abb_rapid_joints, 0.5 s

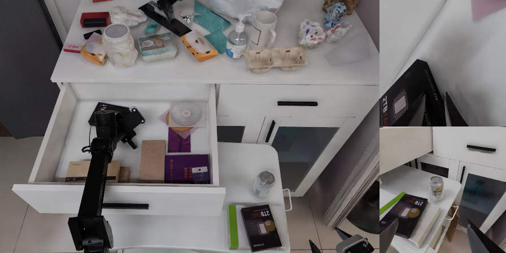R joints -28 36 41 -26 -58 -20, 254 -278 209, 84 48 -26, 50 -87 0, 88. L joints 11 114 117 -31 11 56, 585 382 191, 80 -6 -59, -47 -67 -57, 26. Camera -33 71 1076, 58 8 -81, 13 -99 0
T_ROB_R: MoveAbsJ [-28.3,36.1,40.7,-25.8,-58.0,-20.0], vmax, fine, tool0;
T_ROB_R: g_MoveTo 87.6;
T_ROB_L: MoveAbsJ [10.8,113.8,117.0,-30.6,11.1,56.2], vmax, fine, tool0;
T_ROB_L: g_MoveTo 26.1;

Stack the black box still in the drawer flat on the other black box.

T_ROB_L: MoveAbsJ [11.7,111.1,112.3,-39.8,5.1,54.9], vmax, fine, tool0;
T_ROB_L: g_MoveTo 26.0;
